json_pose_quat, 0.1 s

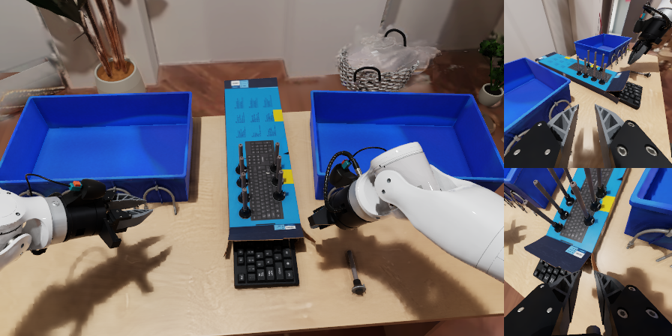R 492 -138 89, 23 40 -89, 44 -86 -27, 23. L 500 200 150, 50 -69 -52, -81 -59 0, 22. Camera 81 -5 796, 62 0 -78, 0 -100 0
{"right": {"position": [0.492, -0.138, 0.089], "rotation": [0.176, -0.950, -0.201, -0.161], "gripper": 0.023}, "left": {"position": [0.500, 0.200, 0.150], "rotation": [0.222, 0.779, -0.394, 0.435], "gripper": 0.022}}

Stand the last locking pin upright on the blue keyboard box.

{"right": {"position": [0.488, -0.157, 0.087], "rotation": [0.146, -0.970, -0.164, -0.108]}, "left": {"gripper": 0.023}}
